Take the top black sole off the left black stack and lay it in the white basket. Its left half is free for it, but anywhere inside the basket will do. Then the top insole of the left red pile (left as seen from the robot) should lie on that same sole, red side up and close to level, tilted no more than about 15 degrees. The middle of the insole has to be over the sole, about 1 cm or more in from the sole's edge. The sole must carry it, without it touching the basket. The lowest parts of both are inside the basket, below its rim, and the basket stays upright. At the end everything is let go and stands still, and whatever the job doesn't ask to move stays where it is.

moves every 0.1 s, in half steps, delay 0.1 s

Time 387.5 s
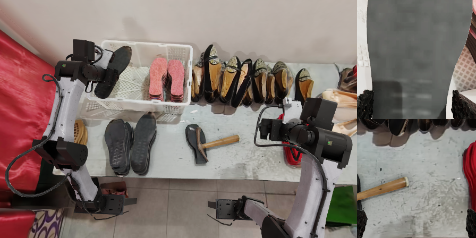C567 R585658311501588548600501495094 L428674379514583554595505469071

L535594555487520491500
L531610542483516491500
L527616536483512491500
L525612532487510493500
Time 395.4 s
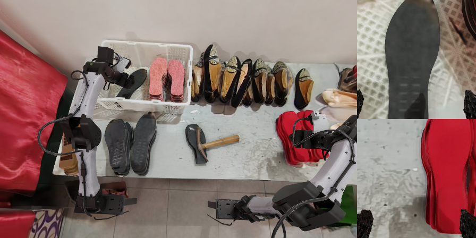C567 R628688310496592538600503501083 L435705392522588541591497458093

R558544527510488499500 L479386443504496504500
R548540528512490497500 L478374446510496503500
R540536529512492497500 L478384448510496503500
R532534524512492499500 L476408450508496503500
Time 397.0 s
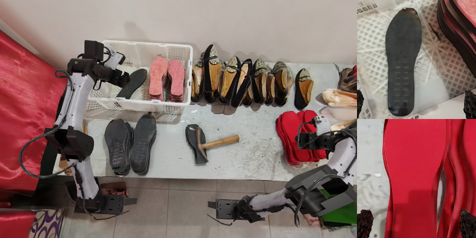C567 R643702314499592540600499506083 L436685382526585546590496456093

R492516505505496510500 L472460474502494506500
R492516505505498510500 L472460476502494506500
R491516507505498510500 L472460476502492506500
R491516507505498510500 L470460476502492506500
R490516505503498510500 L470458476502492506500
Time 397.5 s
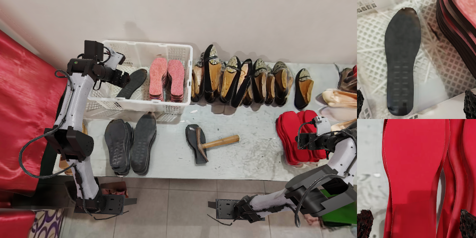C567 R643702314499591541600499506083 L436685382526585546590496456093

R490516505503498510500 L470460476502494506500
R490516505503498510500 L470460476502494506500
R490516505503498510500 L470458476504494506500
R490516505503498510500 L472458476505492508500
R490516505503498510500 L472460476505492508500
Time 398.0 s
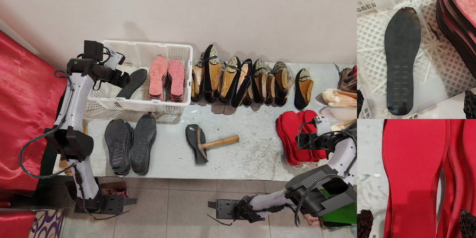C567 R643702314498591541600499506083 L436685382527585545590495456093

R490514505503498508500 L472458478505492508500
R492508503502498506500 L472456480505494508500
R496502500 L472454482507494507500
L472454482507494507500
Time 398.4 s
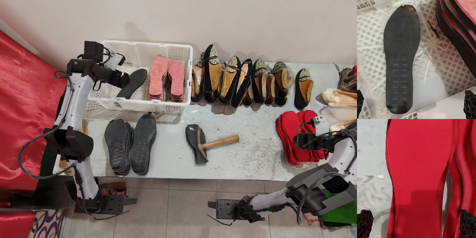C567 R642704315495591541600502507083 L436685381527585545590495456093

L500500500500500500500
hold
hold
L488500501
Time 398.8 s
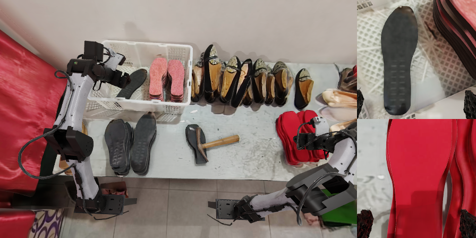C567 R642704315495591542600503507083 L437685381529585545589494455093

L484500501500496506500
L486500501500496506500
R502518502 L488500501
R504532504 L488500499
R504534506 L488500501
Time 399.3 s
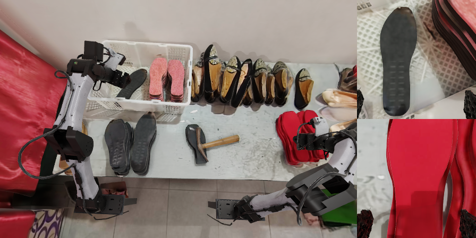C567 R642705315494591542600503507083 L437685381529585545589493455093

R507532507 L488500501500496506500
R507524509 L488500499
R507520509 L488500501500496506500
R505520508 L486502499500496506500
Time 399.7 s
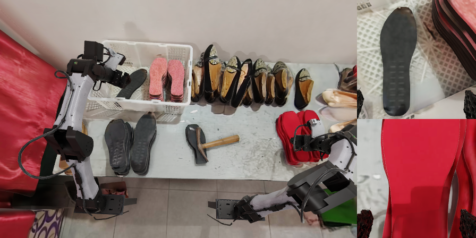C567 R642711315494591541600504507083 L437685381529585545589493455093

R503518508 L486500499500496506500
R503518508 L488500499500496506500
R501516510 L488500499
R501514510 L488500499500496506500
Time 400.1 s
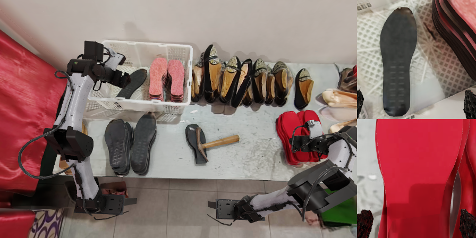C567 R642714315494591542600503507083 L437685381529585545589493455093

R501510508 L486500499500496506500
R500504506 L488500499498496506500
R500502506 L488500499498496506500
R498502504 L488500499498496506500
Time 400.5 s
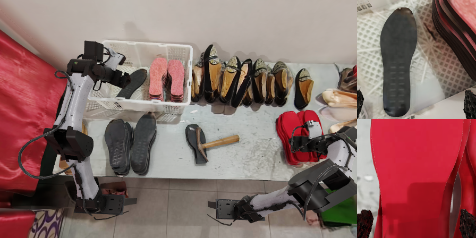C567 R643715315495591542600503507083 L437685381529584545589493455093

R498502504 L486500499498496506500
R498502504 L486500499498496506500
R498500504 L488500497
R498500504 L488498497
R498500504 L488498497
R498500504 L488498497
R496500504 L490498497
R498500504 L490498497
L488498497
L488498497
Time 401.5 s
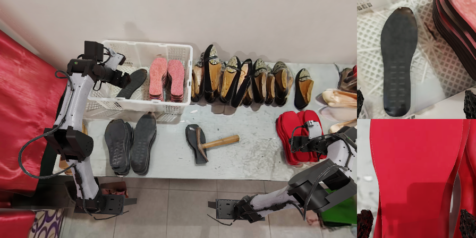C567 R643715315495591542600503507083 L437685382528585545589494455093

L492498497
L494496498
L494496496
L494498498
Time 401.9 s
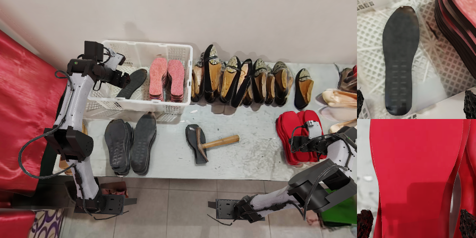C567 R643715315495591542600503507082 L436685382527585545589495456093

L496500496
L496500496
L494500496
L494500496
